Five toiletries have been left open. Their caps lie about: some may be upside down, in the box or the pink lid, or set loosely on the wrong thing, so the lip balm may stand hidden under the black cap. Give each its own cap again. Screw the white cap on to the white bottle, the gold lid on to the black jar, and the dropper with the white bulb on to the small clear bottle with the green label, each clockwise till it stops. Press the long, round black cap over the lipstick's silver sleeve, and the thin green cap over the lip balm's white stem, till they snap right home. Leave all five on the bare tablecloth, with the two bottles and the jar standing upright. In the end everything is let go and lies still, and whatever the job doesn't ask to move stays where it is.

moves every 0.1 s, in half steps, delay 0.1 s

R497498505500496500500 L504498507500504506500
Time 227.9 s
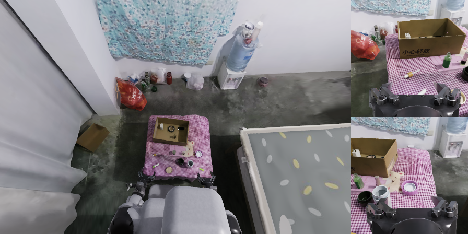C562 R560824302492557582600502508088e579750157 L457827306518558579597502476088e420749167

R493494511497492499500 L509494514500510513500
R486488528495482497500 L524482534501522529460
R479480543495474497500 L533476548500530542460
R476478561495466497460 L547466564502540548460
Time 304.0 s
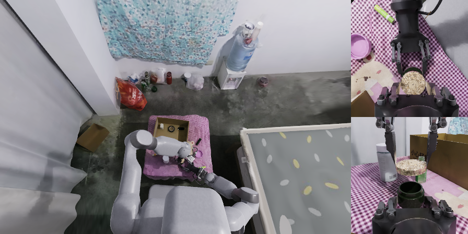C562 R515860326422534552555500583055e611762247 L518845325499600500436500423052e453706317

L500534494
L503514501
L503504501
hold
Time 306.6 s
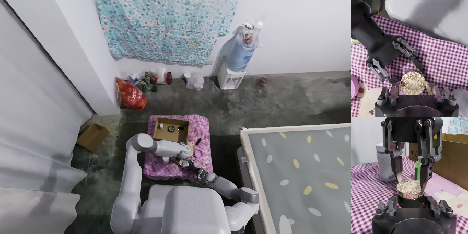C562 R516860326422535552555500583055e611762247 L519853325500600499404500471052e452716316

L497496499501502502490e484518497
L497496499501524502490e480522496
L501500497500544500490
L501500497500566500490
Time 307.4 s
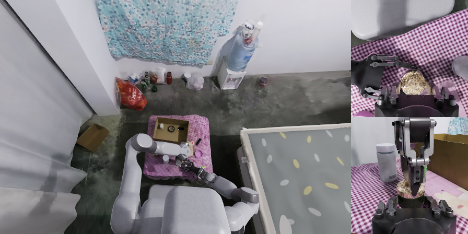C562 R516860326422535552555500583055e611762247 L518853325500600500413500550052e452715316

L498498501501600502490e513486502
L496498499501598502490e515486501
L499498498498598501490
L499498498499600503490
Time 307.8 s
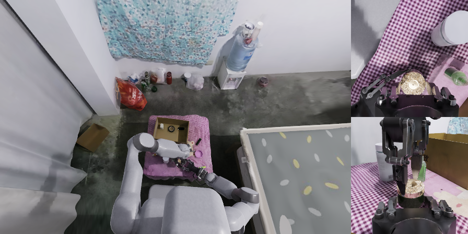C562 R516860326422535552555500583055e611762247 L518853324500600500470500595052e456712317

L496498501501600502490
L497498503501600502490
L496498501500600500490
L500498500500600500490
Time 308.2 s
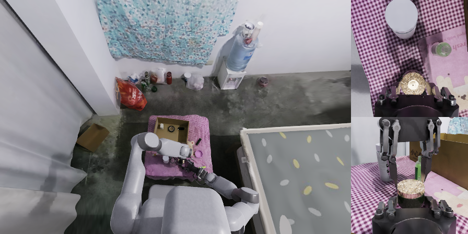C562 R516860326422535552555500583055e611762247 L518853325500600501542499591052e461708317

L500498500500600500490e496504499
L501498497500600500490
L503498495498598501490
L503498495498556501490
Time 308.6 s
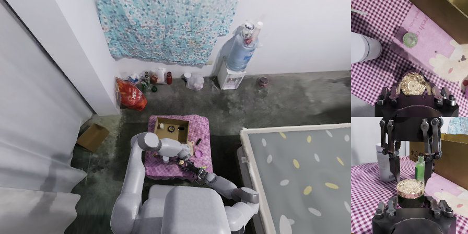C562 R515860326422535552555500584055e611762247 L518853325500600501592499538052e461708317

L501500497500514500490
hold
hold
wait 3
R501500502500500500514 L499500498498500501517
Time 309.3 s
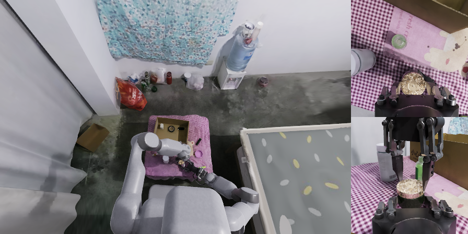C562 R515860326422534552555500584055e611762247 L518853325500600501595499533052e461708317

R501500502500500500514 L499500498498500501517
R501500502500500500511 L500500500500500500515
L501498502500500500505
hold
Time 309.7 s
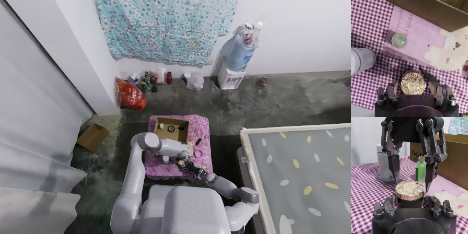C562 R515860326421534551555500584068e611762247 L518853325500600501595499532068e461708317

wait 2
R504500499 L499492503
R507498496 L499484503
R515494489 L491456503503490495500
R522490484 L479432505503480490500
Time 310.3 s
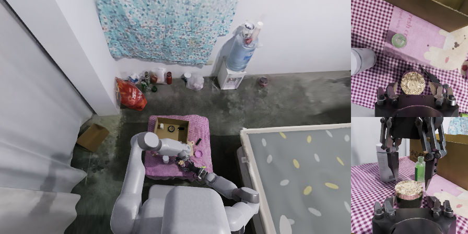C562 R518859326422534552555500584068e613761245 L517848325502600501593497536068e455701317

R526484478e524488466 L461406509502466482466e418406500
R528478476e530484463 L452390508502454476466e389396489
R525462481499498498495 L423396516502448476475
R516450486499494496495 L417410509499446471492
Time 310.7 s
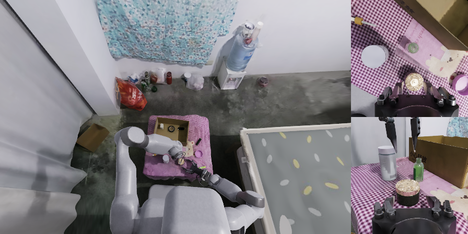C562 R524855321422536550554500584066e619756242 L506828328518598506574482565035e431689312

R503426501499490496492 L404440509495446468500
R493416511496488495492 L393462515493446468500e340484421
R481414530498488494492e529462505 L376486515489444468500e352498407
R471422539498486494492e515474512 L367498520489446468500
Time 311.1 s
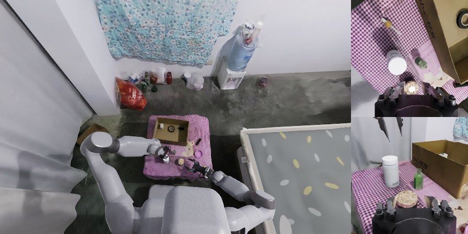C562 R524842324420541544548500588057e624749243 L489821331536593511544473586034e404687300

R464448548498486494492 L372526520484446465500
R467472558497486492492 L382546521481446464500
R467508558497486492494 L396582518478446465500
R474532560497488492500 L410608514476448466500
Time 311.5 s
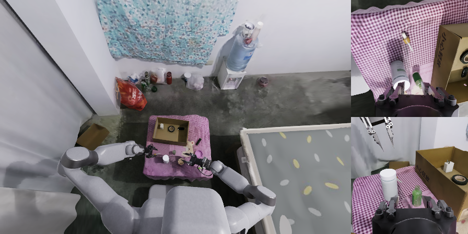C562 R515837335418546533537500593047e621749250 L466830335557580517497481598034e386698285

R485550543497490492500 L425614511475456469500
R492550532497492492500 L430612511476460472500e508602497
R500540519498496494500 L453582510483474482500e509580495
R502528512499498496500 L465556503490484491500
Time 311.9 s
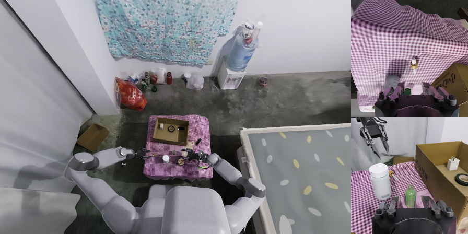C562 R512844341418549528533500595046e615753257 L456847336566572520473498596034e385711283

R503516503 L485522507496492495500
R503506501 L492510503
hold
hold
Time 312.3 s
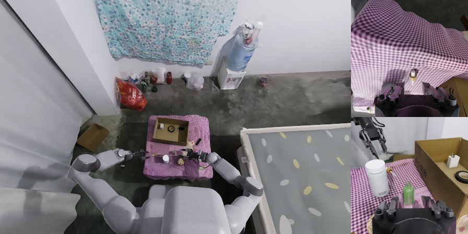C562 R513846341418550528532500595046e612754259 L455850337567571522470500595034e387717284

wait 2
R492506503 L506508504
R482512504 L513514506
R465522510 L527528510
R454530514 L534540514
R454530514 L538542512
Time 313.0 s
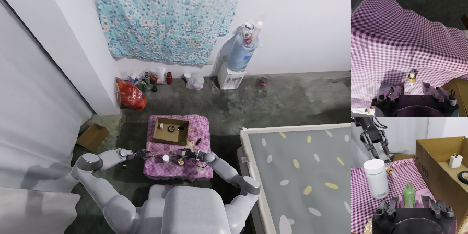C562 R506849343418550528532500595046e609757261 L460855339567571522470500595034e389720286

R463528515 L531538511e521542506
R481520513 L517524507e509530497
R492510507 L508514504
R499504504500500500495 L503504503500500500495
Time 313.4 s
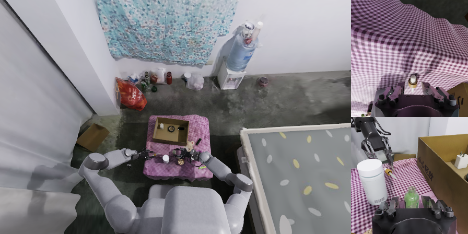C562 R500853344418550528532500595046e603760264 L464860340567571522470500595034e393726287

R501504502500500500495 L501502502500500500495
R501502502500500500490 L500500500500500500490
R500500500500500500490 L500500500500500500490
R500500500500500500490 L499500498500500500490
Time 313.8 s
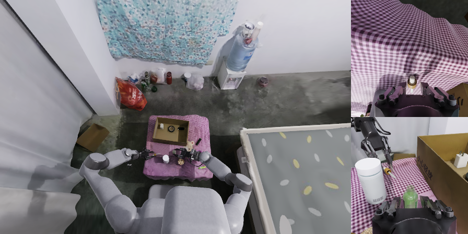C562 R501853345418550528532500595034e602760264 L464860340567571522470500595023e393726288

R500500500500500500490 L499500498500500500490
R500500500500500500490 L499500498500500500490
R500500500500500500490 L500500500500500500491
R500500500500500500495 L500500500500500500495
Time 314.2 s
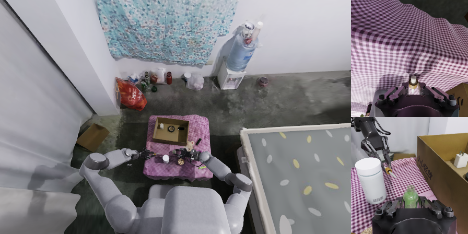C562 R501853345418550528532500595030e602760264 L464860340567571522470500595019e393726288

R500500500500500500495 L499500498500500500495
R500500500500500500495 L499500498500500500495
R500500500500500500505 L499500498500500500505
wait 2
L500494500500500500490
L500488500
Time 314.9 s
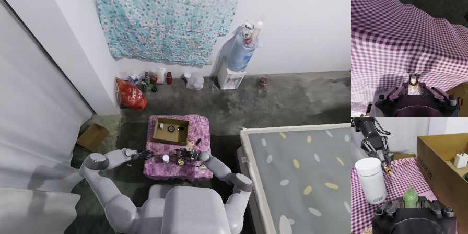C562 R501853345418550527532500595030e602760264 L464860340567571522469500595019e393726287

L507474502490492497490
L513466502482486496490
L527458506467474490490
L537454509458464487490
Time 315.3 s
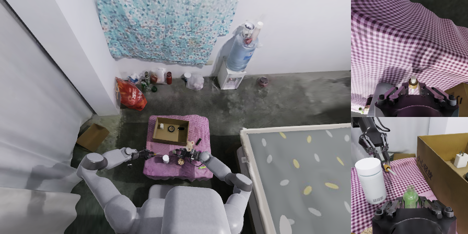C562 R501853345418550527532500595030e602760264 L467854340567572518456519588019e391723287

L543458509449458486490
L547462507442454486490
L549462509441452488490
L553462507441452488490e499506498
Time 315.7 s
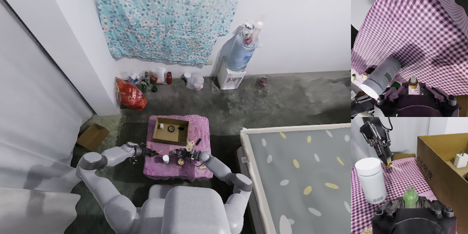C562 R501853345418550527532500595030e602760264 L475847340568573511433554551019e391722287

L552462510442452490490e501510497
L549464507441452493490
L550464504441452493490
L553464505441452495490
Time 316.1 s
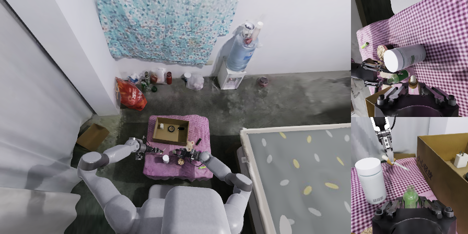C562 R501853345418550527532500595030e602760264 L482842341568573504427568503019e392723288

L549466507442454497490
L549466507442456498490
L545466508443454500490
L542466511444454502490
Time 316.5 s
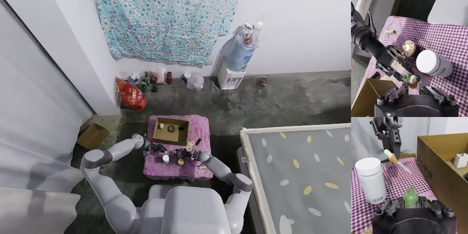C562 R501853345418550527532500595030e602760264 L492836341569572496436558449019e395722291

L541466509442454505490
L544466511441452505490
L544470511443454507490
L542474511446456508490
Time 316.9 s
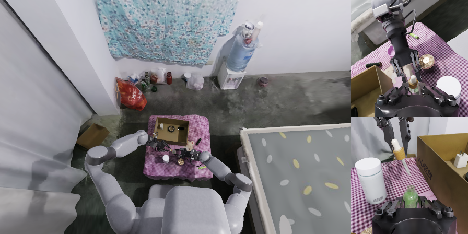C562 R501853345418550527532500595030e602760264 L501830342568572487463519409019e400722296

L533484510458466506490e520518510
L525494511470476504490e516520505
L513506506484484501490
L506510504494494500490
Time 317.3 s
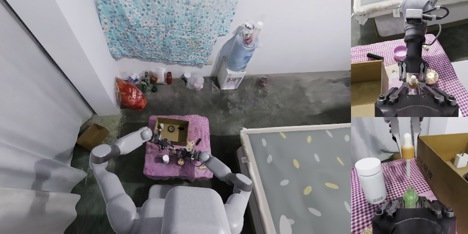C562 R501853345418550527532500595030e602760264 L505828343569571484477501403019e403724297

L501508504
L501502504
hold
hold
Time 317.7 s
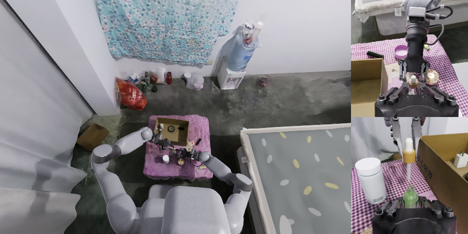C562 R501853345418550527532500595030e602760264 L505829343569571484478500403019e404725298

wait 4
L501502502
L501504504
L503508503
L503512501
L500520500
L500526500
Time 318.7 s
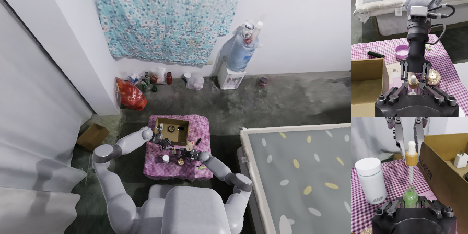C562 R501853345418550527532500595031e602760264 L506831344569570484478500403019e406726298

L498536501
L498542501
L496546499
L497546497
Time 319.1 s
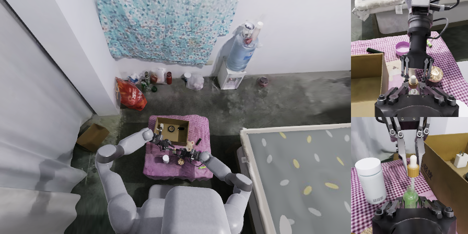C562 R501853345418550527532500595031e602760264 L506838344569570484478500403019e409730299

L497538497
L497532497
L496520499e504518494
L497514499e500514494
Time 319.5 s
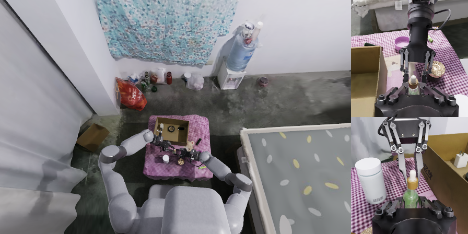C562 R501853345418550528532500595031e602760264 L505844344569570484477500403019e411733299

L500506500500498500519
L500502500502498499519
L500502500500500500515
L499502496
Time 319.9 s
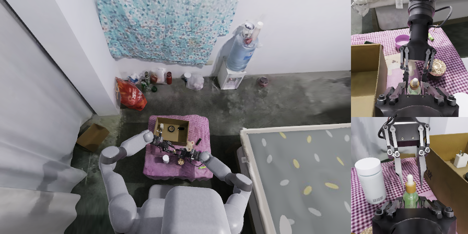C562 R501853345418550528532500595031e602760264 L505844344569570484478500402036e411734298

hold
hold
hold
L500500500506504506500
L500500500511506513500
